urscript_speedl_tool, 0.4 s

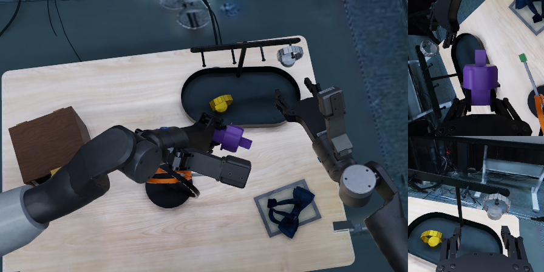R 193 942 403, -34 29 89, 93 -3 37, 62. L 27 866 278, 52 77 37, -30 57 -77, 26. Camera 1121, 0 95 30, 100 0 0

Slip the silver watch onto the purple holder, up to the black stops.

speedl(in_tool([0.025, 0.032, 0.039, -0.28, 0.02, 0.11]), a=5) # right
rq_move(33) # right
speedl(in_tool([0.000, 0.001, 0.001, 0.00, 0.00, 0.00]), a=5) # left
rq_move(255) # left
